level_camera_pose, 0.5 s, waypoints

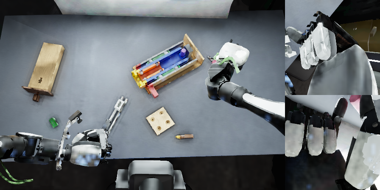R 284 852 379, -29 87 40, -68 11 -73, 26, tips 39 97 69, 40 46 76, 25 72 4, 39 72 -9, 55 69 -26. L -159 810 108, 11 96 25, 90 1 -43, 10, tips 31 -87 66, 31 -52 66, 17 -69 6, 32 -69 -7, 46 -70 -20. Camera 867, -2 96 29, 100 2 0
R571713345471587540432511427026t500500500i500500500m500500500r500500500l500500500 L460703277511596525590501457010t500500500i500500500m500500500r500500500l500500500

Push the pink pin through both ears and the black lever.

R571713345471587540433511427000t500494498i500506498 L460703277511596525590501457000
